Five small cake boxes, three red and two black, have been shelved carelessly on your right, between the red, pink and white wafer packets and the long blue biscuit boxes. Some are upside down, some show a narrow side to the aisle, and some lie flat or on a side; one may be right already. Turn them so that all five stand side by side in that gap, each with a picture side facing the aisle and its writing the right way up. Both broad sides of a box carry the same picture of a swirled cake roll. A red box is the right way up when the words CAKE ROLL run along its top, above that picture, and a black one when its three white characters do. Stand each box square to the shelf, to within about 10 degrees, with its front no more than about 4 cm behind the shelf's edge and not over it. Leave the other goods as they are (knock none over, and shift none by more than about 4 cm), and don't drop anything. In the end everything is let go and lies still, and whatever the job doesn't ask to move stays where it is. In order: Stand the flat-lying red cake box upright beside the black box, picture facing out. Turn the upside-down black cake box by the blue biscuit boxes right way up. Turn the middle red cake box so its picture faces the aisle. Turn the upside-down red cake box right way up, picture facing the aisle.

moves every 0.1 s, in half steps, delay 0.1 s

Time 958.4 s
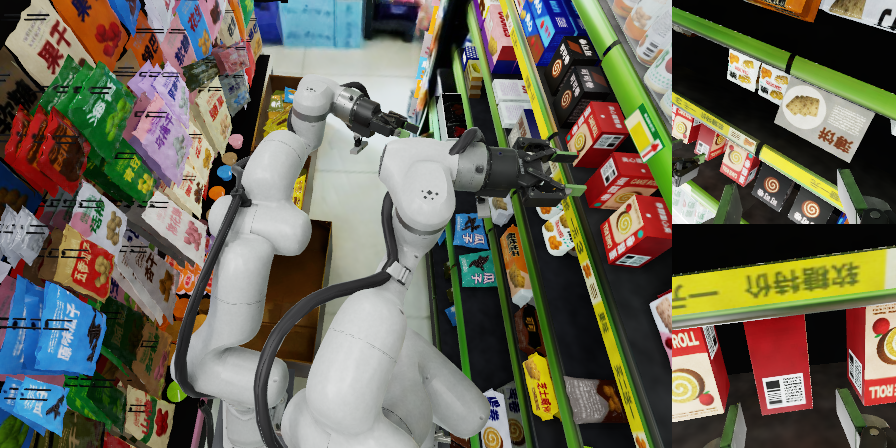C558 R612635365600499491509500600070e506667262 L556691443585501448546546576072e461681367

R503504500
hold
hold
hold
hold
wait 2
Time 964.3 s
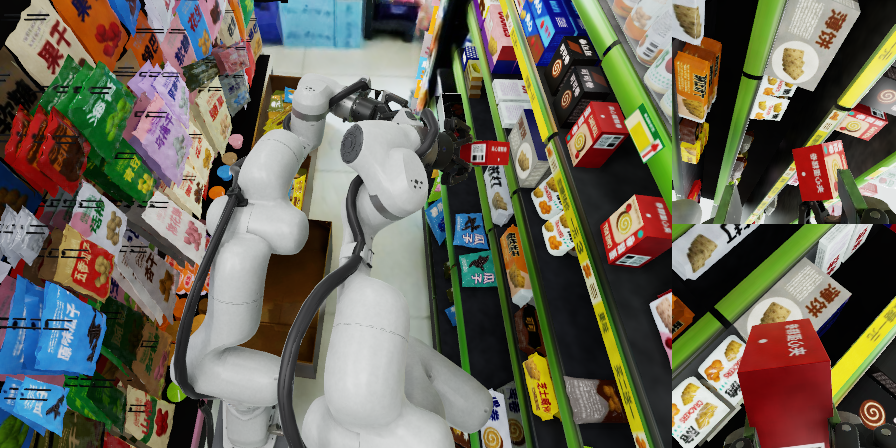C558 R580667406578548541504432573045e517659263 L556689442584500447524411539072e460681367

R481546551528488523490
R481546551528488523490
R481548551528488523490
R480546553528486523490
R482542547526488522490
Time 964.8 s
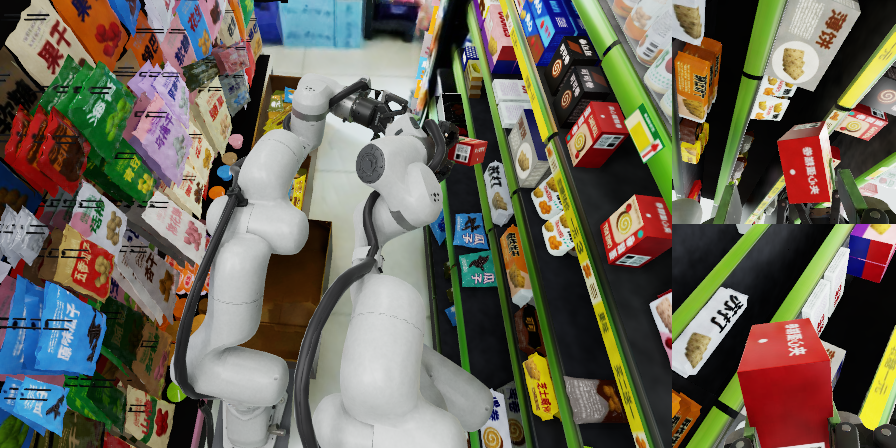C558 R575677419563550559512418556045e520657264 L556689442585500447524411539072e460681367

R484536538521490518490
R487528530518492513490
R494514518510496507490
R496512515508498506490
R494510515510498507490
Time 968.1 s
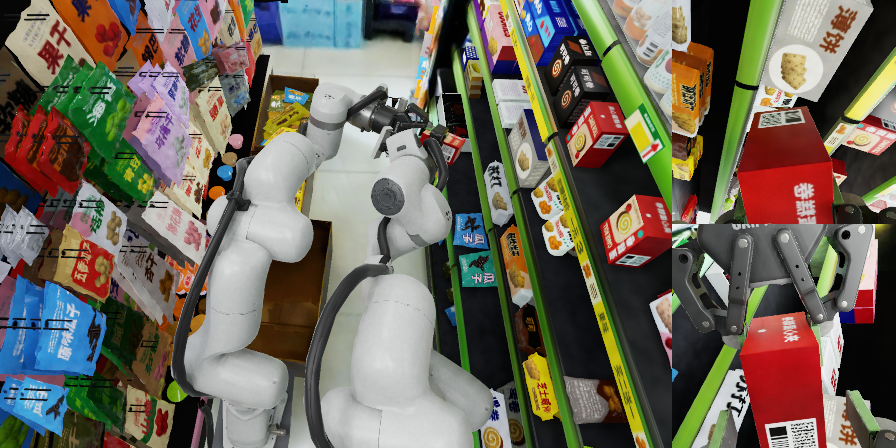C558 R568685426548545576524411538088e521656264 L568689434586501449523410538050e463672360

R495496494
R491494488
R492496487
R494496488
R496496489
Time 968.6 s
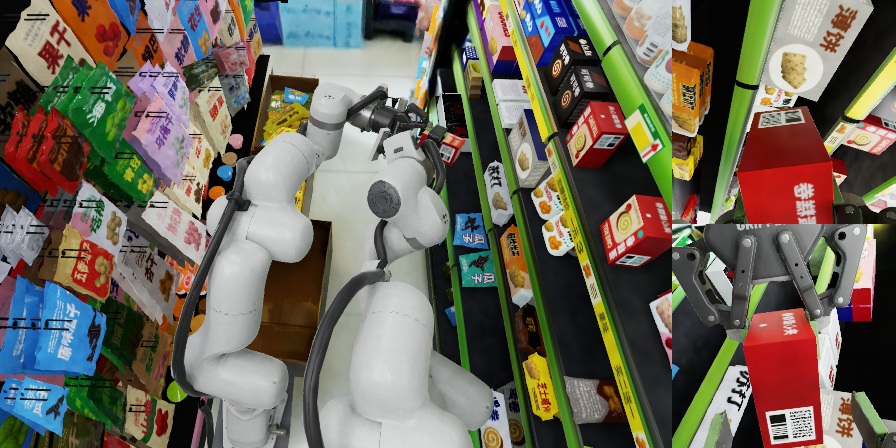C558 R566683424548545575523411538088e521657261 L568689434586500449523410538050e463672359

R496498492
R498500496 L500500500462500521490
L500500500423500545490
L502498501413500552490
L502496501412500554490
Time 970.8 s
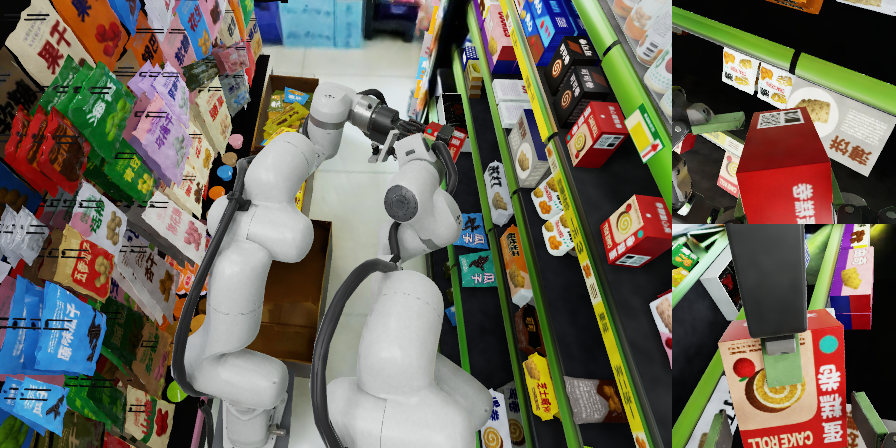C558 R572686429544542579521409537088e522654268 L568689434586501449545544578050e464672360

R503504510
R508506513
R509506514
R508504513
R505506514
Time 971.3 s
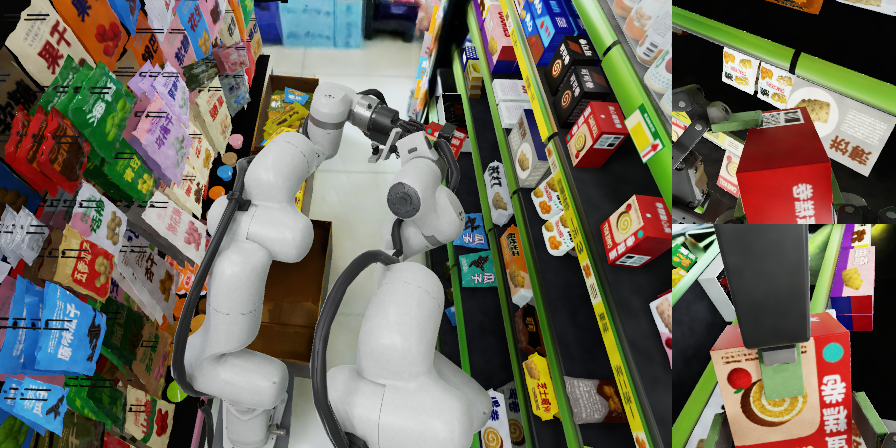C558 R574688431544542579521409537088e521653272 L568689434586501449545544578050e464672360

R504502508
R502500504
hold
hold
hold
R500500500501502498460
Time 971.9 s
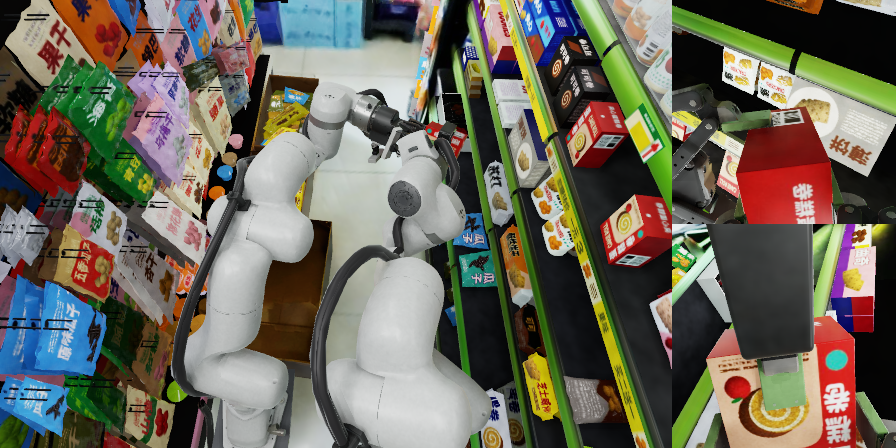C558 R574688433545542579521409537088e521653273 L568689434586501449545544578050e464672360

R502500501501502498460
R502500501500500500460
R502500501500500500460
R502500501500500500460 L497500498498500499522
R502500501500500500460 L494500498498500499522
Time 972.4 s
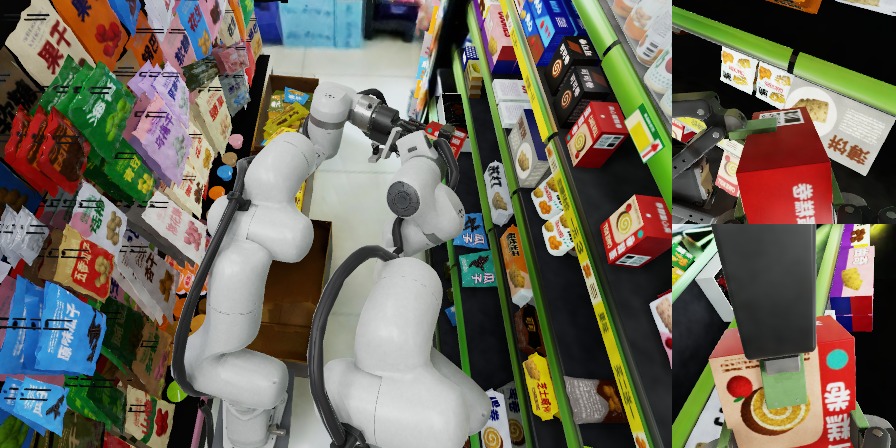C558 R574688433545542579521409536073e521653273 L568689434587501450545544578050e463673360

R502500501500500500460 L469500514500500500522
L445500533500500500515
R508482479488504489490 L433500542500500500506
R520464457477510480490 L440502540
R512466461484510488490 L473502522
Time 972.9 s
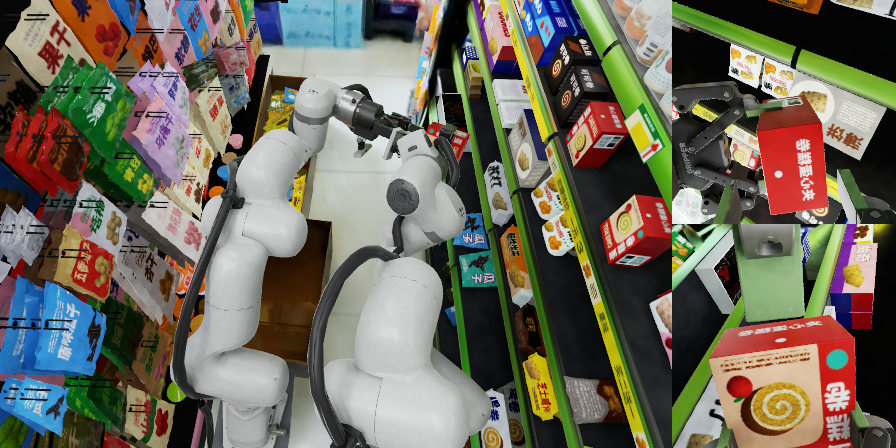C558 R577684428552544573515411543073e521654271 L555688441586499449546544577072e460675363

R508472463484508488490 L495500506
R524474458476510482490 L507502500
R518470466484508488490 L505502504
R506466465484506488490 L501502506
R521474456476508482490 L502502504
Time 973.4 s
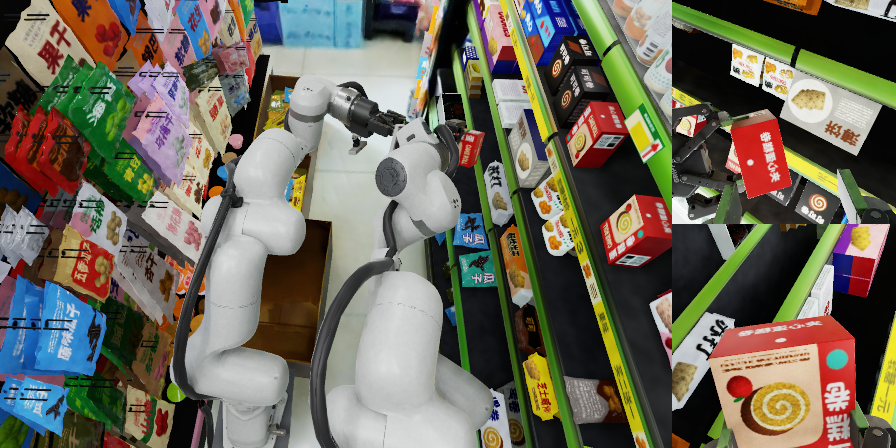C558 R582677419563548561506418557073e522656264 L554688441586500449546544577072e459677364

R518470463485510486490
R508470466485508486490
R520474457476510482490
R515470464484510488490
R508468466485508486490
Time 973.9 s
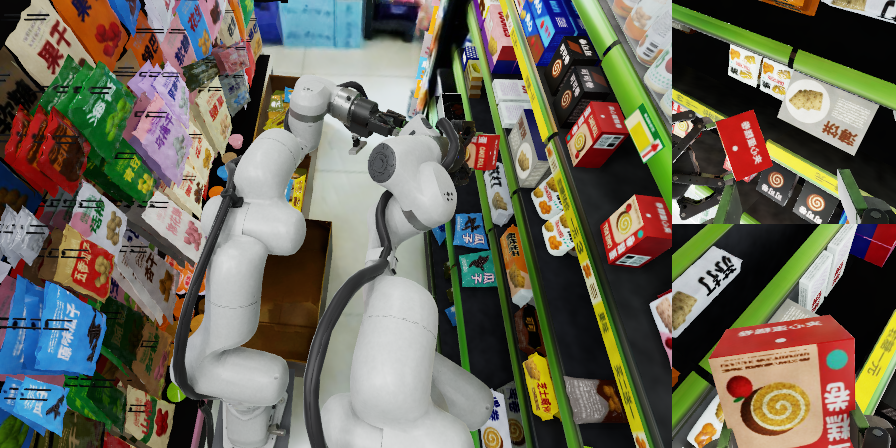C558 R586668410574547548501428569073e521657262 L555689442586500449545544577072e459677364

R520474457476508482490
R515472464485508486490
R511468466484508488490
R521470456474510481490
R514470465484510485490
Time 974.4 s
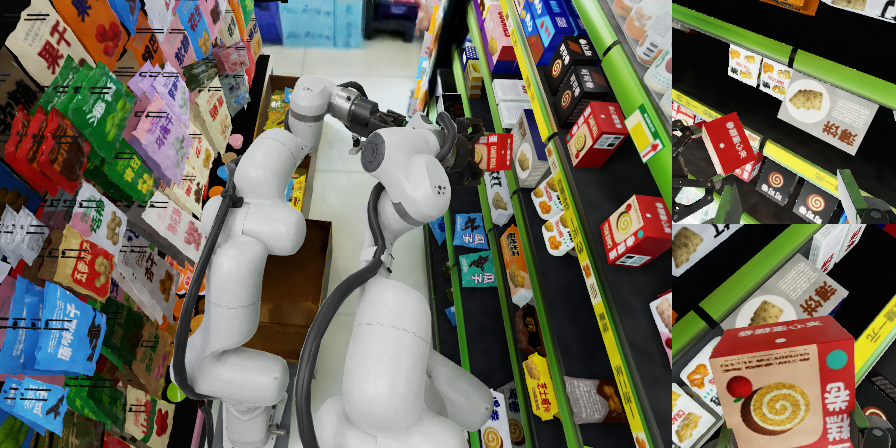C558 R591661401584543534497441581073e520658261 L555689442586500449545544577072e459676364

R510470467485508486490
R519468454476510482490
R515470464485508486490
R510472467485506486490
R520468457477510480490
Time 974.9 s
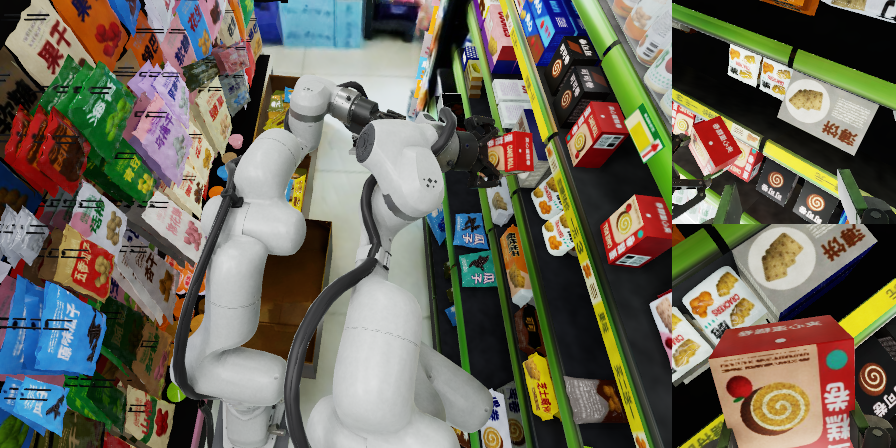C558 R594654393591535524495454589073e517659262 L555689442586500449545544577072e459676364

R515472464485510486490
R511472468484508488490
R518466456476510482490
R515472464485508486490
R510474467485506486490
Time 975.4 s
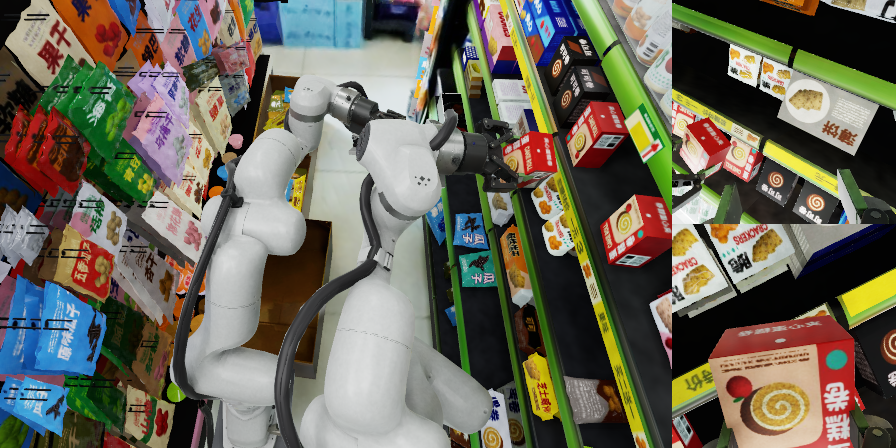C558 R599645383597524510498469595073e515661262 L555689442586500449545544577072e459676364

R518466456476510482490
R516472462485510486490
R512478471488506489490
R511476468482506487490
R515472461484508485490
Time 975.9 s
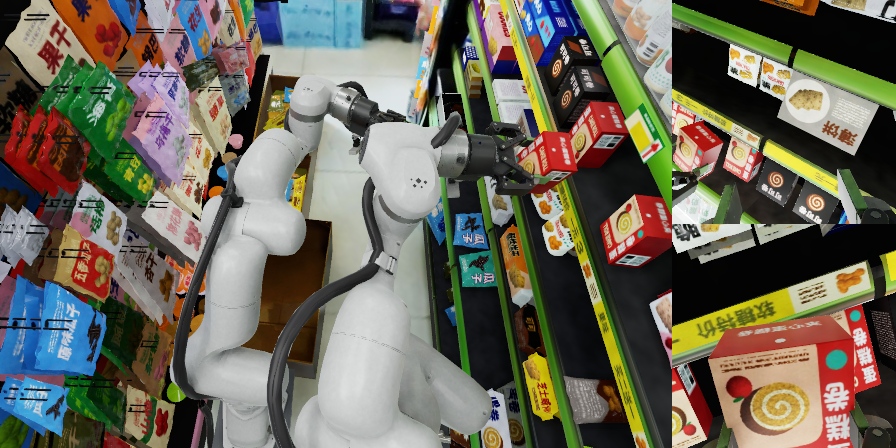C558 R603637374599512500501486599073e512663261 L555689442586500449545544577072e459676364

R508488479490504493490
R508490483492504494490
R508488483492504494490
R508486479492504494490
R506490482492504494490
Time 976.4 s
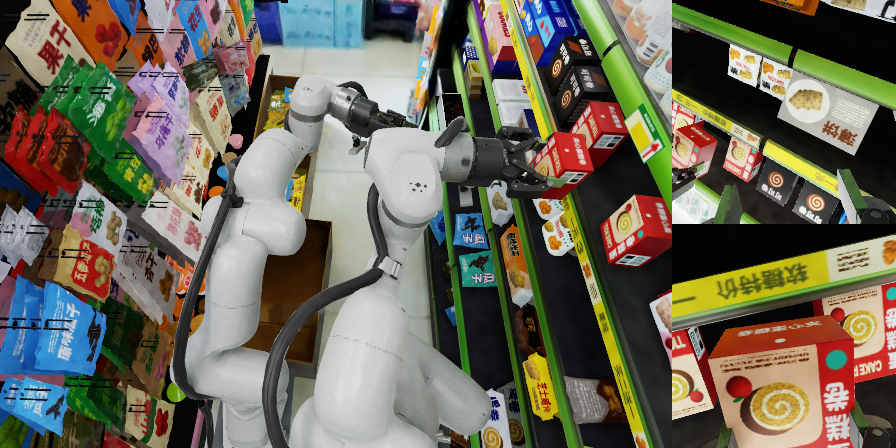C558 R605633370600505496505493600073e511664260 L555689442586500449545544577072e459676364

R504492485494504495490
R504492485494502495490
R502492487494502495490
R504492485496502495490
R504496491
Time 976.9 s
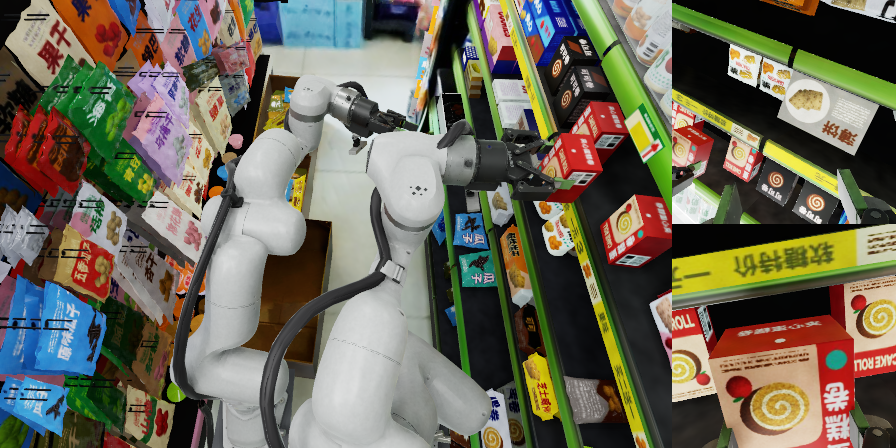C558 R606631367600500493507498600073e510665260 L555689442586500449545544577072e459676364

R502498494
hold
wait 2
R526506499497498498490
R553510500494494495490
R574510498497496498490
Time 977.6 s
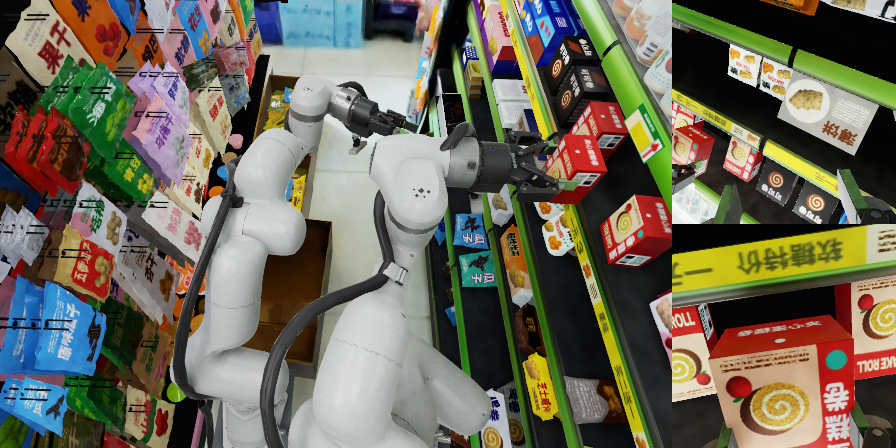C558 R614632366600498495505501600073e511665260 L555689442586500449545544577072e459676364

R562504497
R534498501
R530498503
R531498498
R536500499
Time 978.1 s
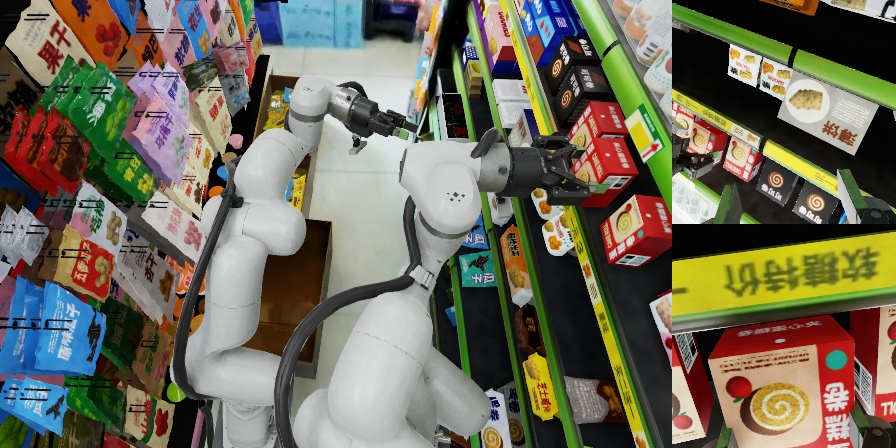C558 R624632365600498495505500600073e512663261 L555689442586500449545544577072e459676364

R527502500
R517500500
R513504500
R514508501
R514510501
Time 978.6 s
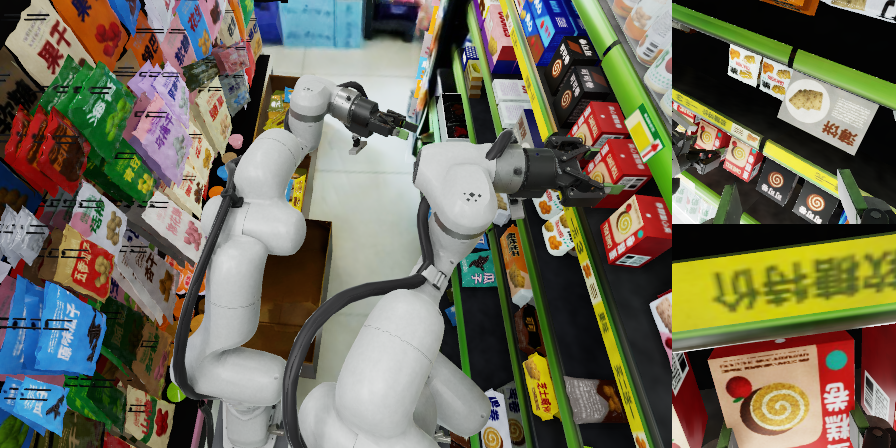C558 R628633365600498495505500600073e513661262 L555689442586500449545544577072e459676364

R514508501
R509504502
R504504501501500498515
R503504500501500498515
R503504500500500500515
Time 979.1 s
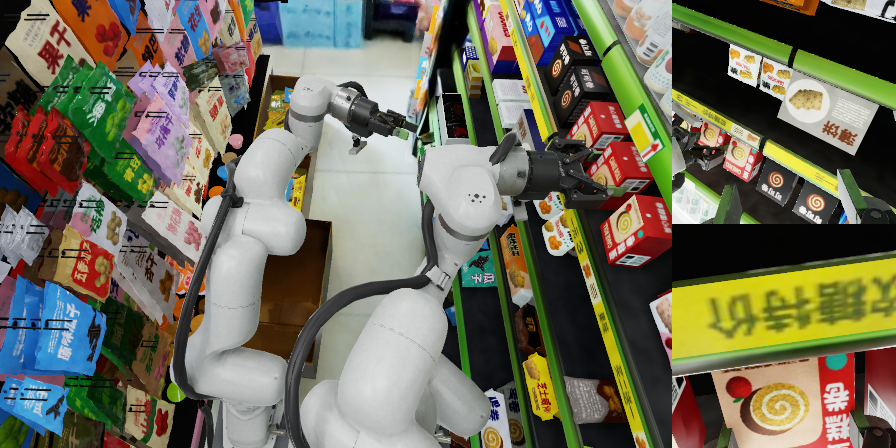C558 R630635365600497495505500600079e513661263 L555689442586500449545544577072e459676364

R500502500500500500508
hold
hold
R470498500
R440496503
R420496500
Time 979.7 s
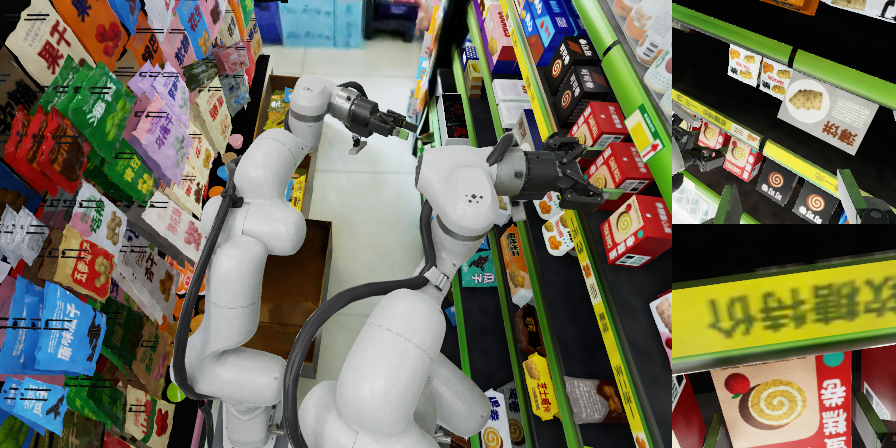C558 R624634366600496496504500600088e513662262 L555689442586500449545544577072e459676364

R426498499
R463500499
R475504474500504503500
R478508446499506504500
R473506452
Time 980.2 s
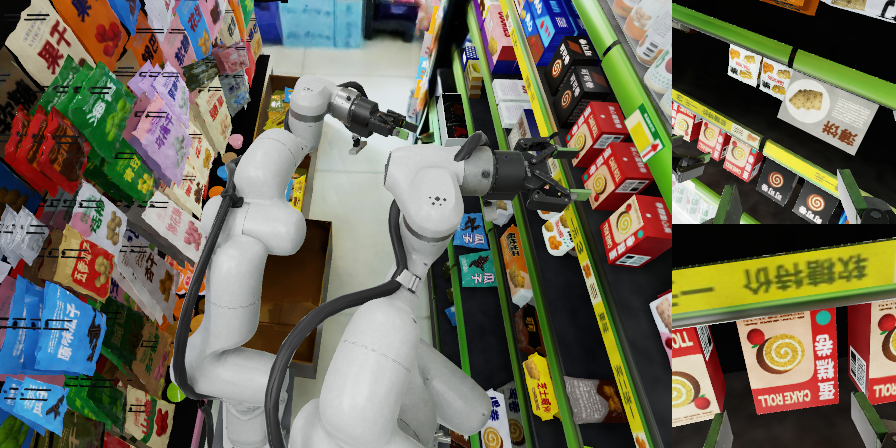C558 R613633361600497493507500600088e510668257 L555689442586500449545544577072e459676364

R486510452500504503500
R507512448500508503500
R506508442499506502500
R496504465
R498508473500502503500
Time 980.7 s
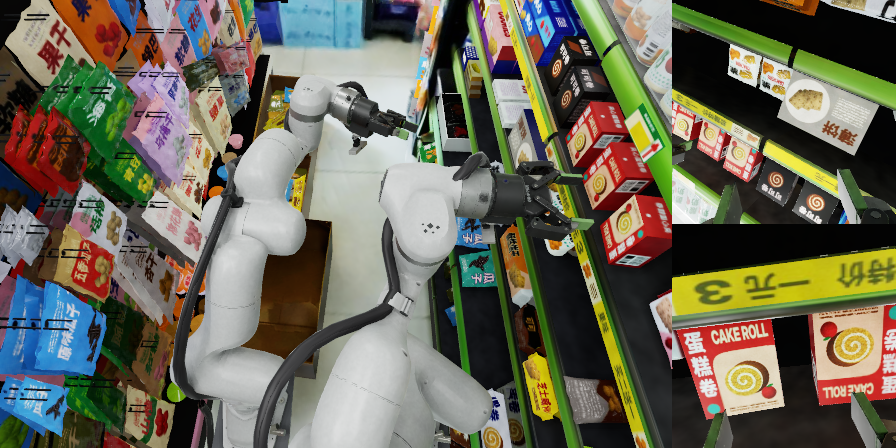C558 R611635348599498489511500599088e508675249 L555689442586500449545544577072e459676364

R502506474
R503504470
R499506474499502502500
R500508483
R501504486
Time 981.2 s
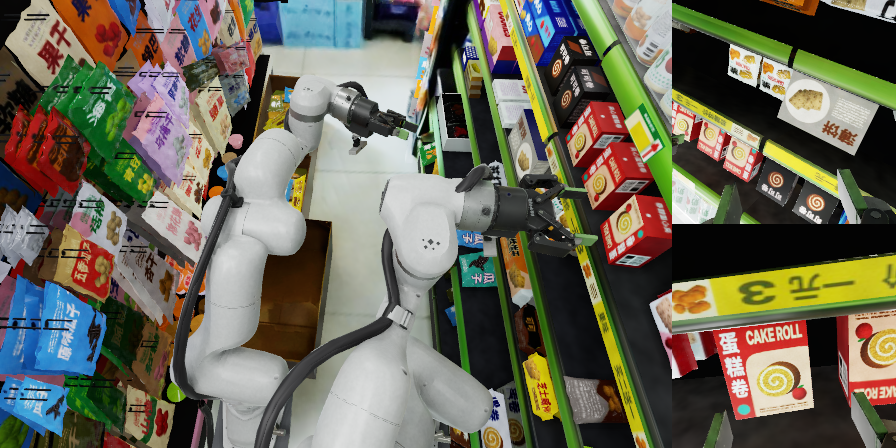C558 R611636342599499486514500599088e508679245 L555689442586500449545544577072e459676364

R501502486
R500504483500502500500
R501506486
R501504488
R499500494
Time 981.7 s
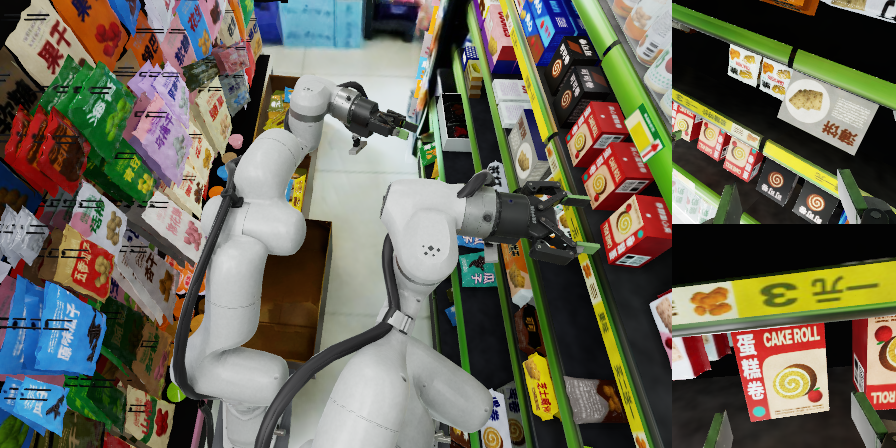C558 R612636339599499485515500599088e508681244 L555689442586500449545544577072e459676364

hold
hold
hold
Re528486486
Re554476475
Re574468468
